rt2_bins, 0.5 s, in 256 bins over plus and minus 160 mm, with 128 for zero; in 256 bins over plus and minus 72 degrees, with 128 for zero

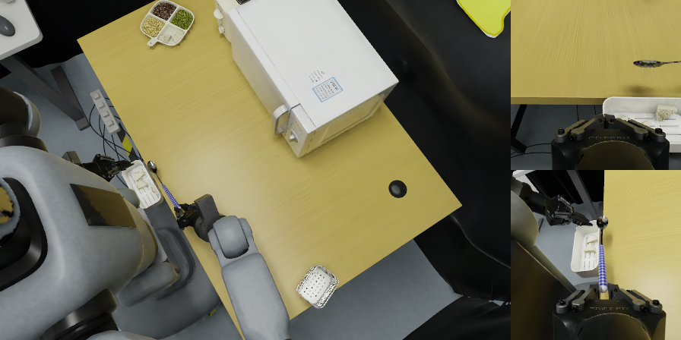R 137 56 77, -33 59 -74, 93 7 -35, 14. L 63 274 5, 68 2 -74, 4 -100 1, 2. Camera 257 -193 1120, 12 22 -97, 87 -50 0

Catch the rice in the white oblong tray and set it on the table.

0 164 48 190 106 123 118 255 142 140 171 128 128 128 255
